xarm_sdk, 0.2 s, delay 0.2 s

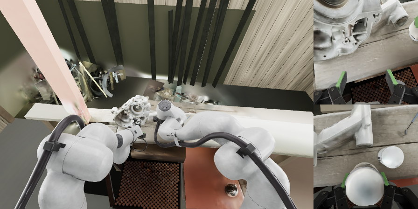R 595 -15 148, 32 -4 -95, -15 -99 -1, 67. L 540 167 121, 62 -21 -76, -32 -95 0, 85. Camera -44 59 1086, 66 -2 -75, -2 -100 2
right.set_servo_cartesian([595.2, -15.2, 148.2, -179.2, -18.9, -8.9])
right.set_gripper_position(629)
left.set_servo_cartesian([539.9, 167.4, 120.5, -179.9, -40.9, -19.1])
left.set_gripper_position(798)

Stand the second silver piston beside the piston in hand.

right.set_servo_cartesian([604.1, 5.2, 86.3, -180.0, -19.9, -9.9])
right.set_gripper_position(252)
left.set_servo_cartesian([539.7, 167.5, 120.5, -179.9, -40.9, -19.1])
left.set_gripper_position(791)
